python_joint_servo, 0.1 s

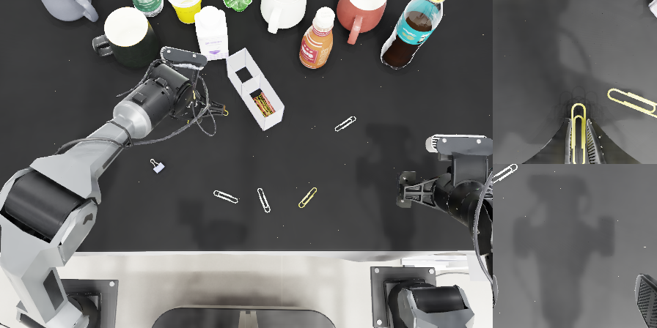R joints 1 52 -42 -3 62 4, 197 -312 151, 41 -2 -91, -3 -100 1, 98. L joints -33 114 -81 6 48 -22, 380 93 22, 21 -6 -98, -22 -97 1, 9. Camera 54 -5 893, 24 -1 -97, -3 -100 0
right.servo_j([0.013, 0.910, -0.730, -0.059, 1.079, 0.077])
right.gripper.move(0.098)
left.servo_j([-0.577, 1.992, -1.414, 0.101, 0.833, -0.390])
left.gripper.move(0.009)

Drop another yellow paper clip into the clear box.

left.servo_j([-0.586, 1.966, -1.433, 0.110, 0.852, -0.400])
left.gripper.move(0.004)
